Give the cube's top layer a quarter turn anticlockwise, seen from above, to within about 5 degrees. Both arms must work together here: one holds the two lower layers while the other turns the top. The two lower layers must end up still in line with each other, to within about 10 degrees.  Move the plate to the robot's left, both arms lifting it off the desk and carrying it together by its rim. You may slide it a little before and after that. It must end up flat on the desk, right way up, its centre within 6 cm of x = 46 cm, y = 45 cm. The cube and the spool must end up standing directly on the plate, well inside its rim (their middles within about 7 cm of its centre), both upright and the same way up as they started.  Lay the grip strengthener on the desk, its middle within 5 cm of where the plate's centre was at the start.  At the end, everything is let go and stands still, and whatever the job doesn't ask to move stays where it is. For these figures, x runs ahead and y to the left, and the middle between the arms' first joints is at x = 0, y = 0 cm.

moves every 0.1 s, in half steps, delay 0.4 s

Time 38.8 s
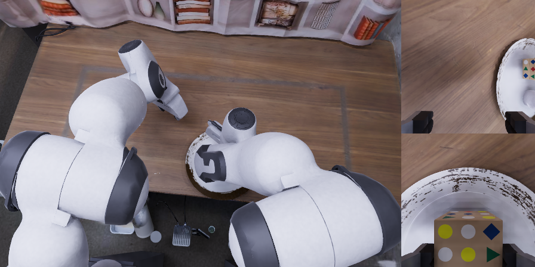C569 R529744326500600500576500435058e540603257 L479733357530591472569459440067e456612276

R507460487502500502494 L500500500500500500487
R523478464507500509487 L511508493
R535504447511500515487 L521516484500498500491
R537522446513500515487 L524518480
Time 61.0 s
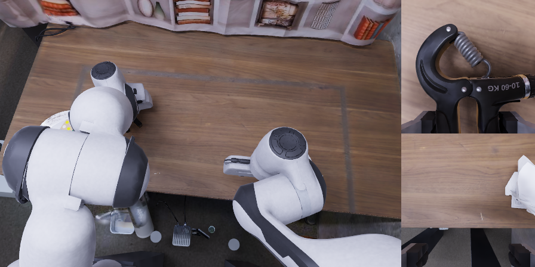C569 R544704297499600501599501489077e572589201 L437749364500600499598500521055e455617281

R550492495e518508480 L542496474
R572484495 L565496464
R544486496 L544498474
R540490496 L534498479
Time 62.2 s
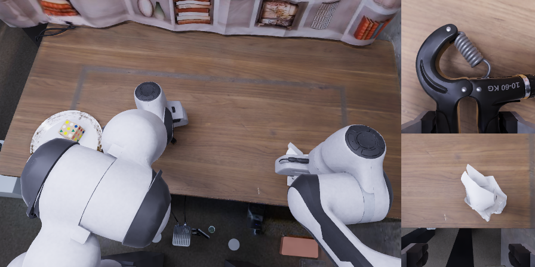C569 R576698295499600501599501489077e577593189 L469749348500600499598500521055e466612270

R536492497 L542498476
R556486497 L567498464
R538492497 L546498474
R510498499 L532498481
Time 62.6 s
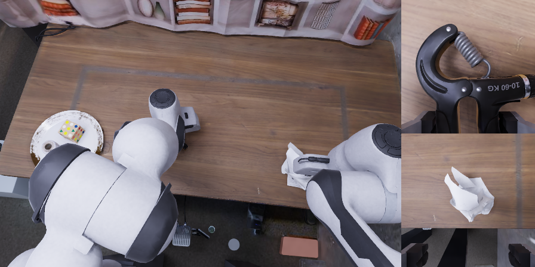C569 R586696295499600501599501489077e577593187 L479749342500600499598500521055e469611267

R496502498 L540498478
L565498466
L546498476
L534498481
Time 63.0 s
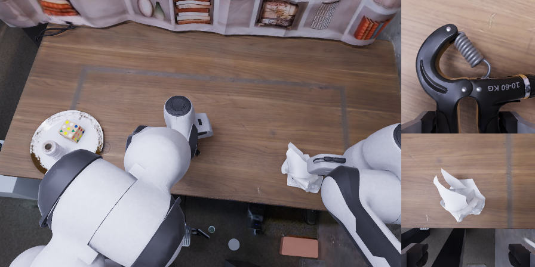C569 R594694295499600501599501489077e577594187 L489749337500600499598500521055e472611263

L540498480
L567500466
L546500476
L535502483
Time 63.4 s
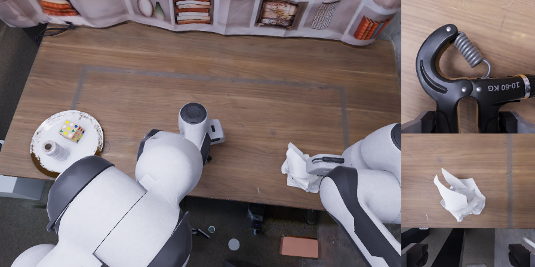C569 R594694295500600501599501490077e577594187 L500749332500600499598500521055e476611260

L540500480
L563498468
L544502476
L525506488
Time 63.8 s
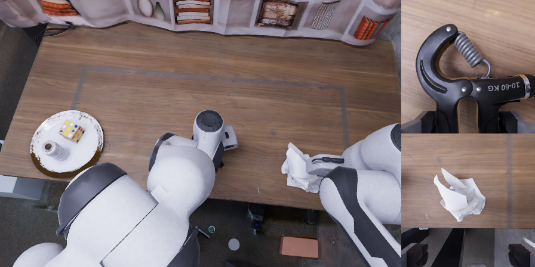C569 R594694295500600501599500490077e577594187 L510749326500600499598500521055e479612256

L521506492
L533506485
L529506485
L510504495
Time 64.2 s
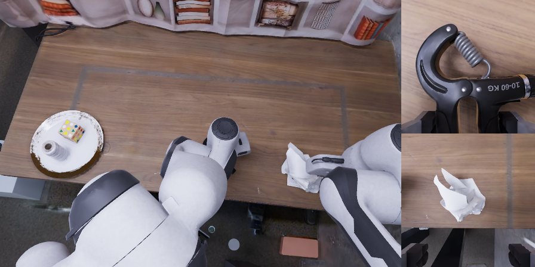C569 R594694295500600501599500490077e577594187 L520749321500600500598500521055e482613254

L500508502
L500512502
L502516500
L502514500
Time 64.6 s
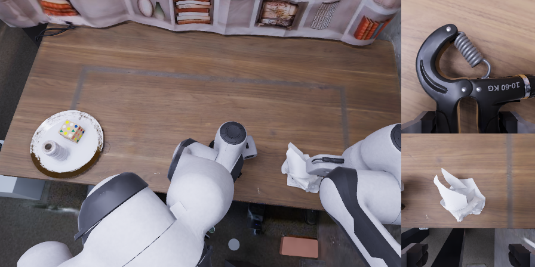C569 R594694295500600501599500490077e577594187 L525750318500600499598500521055e484614253

L500514500
L500514502
L502510502
hold
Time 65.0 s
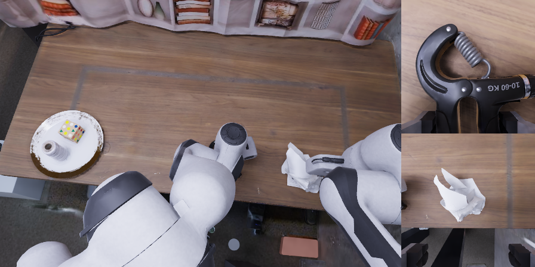C569 R594694295500600501599500490077e577594187 L525753318500600499598500521055e485616254

hold
hold
hold
L500500498498500500523
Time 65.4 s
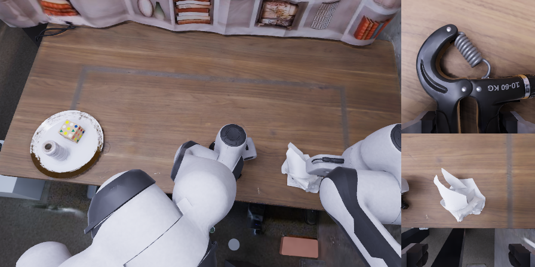C569 R594694295500600501599500490077e577594187 L525755319500600499598500521055e486617255

L500500498500500500523
L500494500500500500509
L500490500
L498464498
L498440498
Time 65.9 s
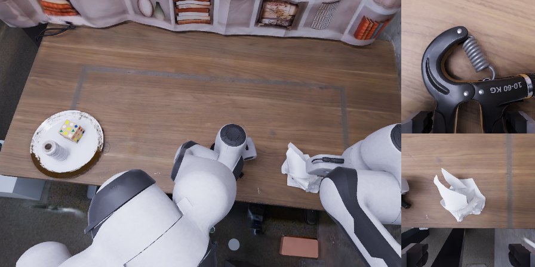C569 R594694295500600501599500490077e577594187 L525755318500600499598500521074e486617254

L498406498
L496390496
L496394496
L493404495
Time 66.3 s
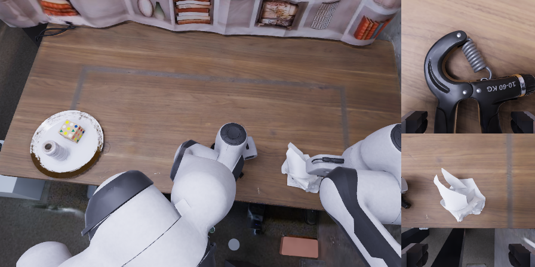C569 R594694295500600501599500490077e577594187 L526751319501600499598500521078e484615253

L496452496
L496486496
L496508498
hold
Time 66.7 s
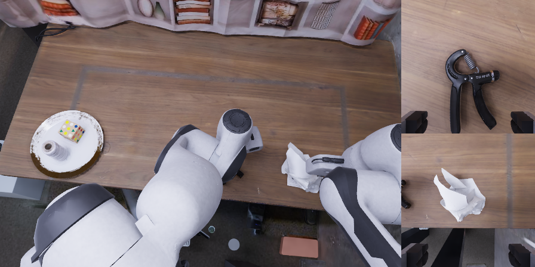C569 R594694295500600501599500490077e577594187 L526730319501600499598499521078e474604247

L500496498
hold
hold
hold
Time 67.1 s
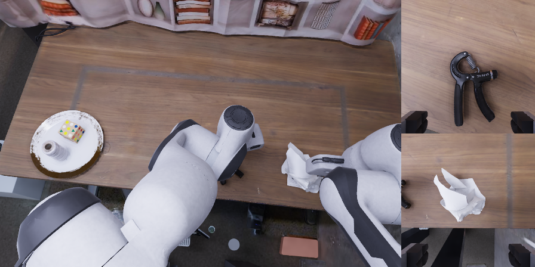C569 R594694295500600501599500490077e577594187 L525727319500600499598500521078e472601245

hold
hold
hold
hold
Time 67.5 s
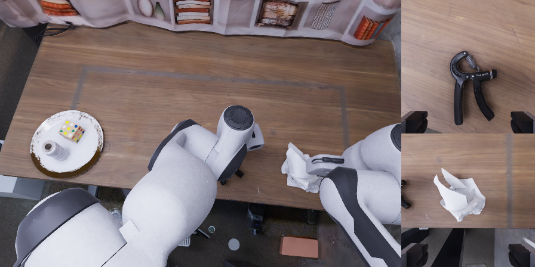C569 R594694295500600501599500490077e577594187 L525726318500600499598500521078e471601245

hold
hold
hold
hold
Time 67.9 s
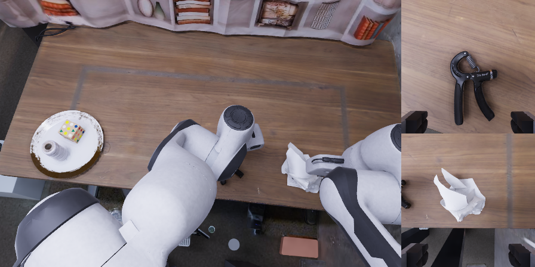C569 R594694295500600501599500490077e577594187 L525726318500600499598500521078e471601245

hold
hold
hold
hold
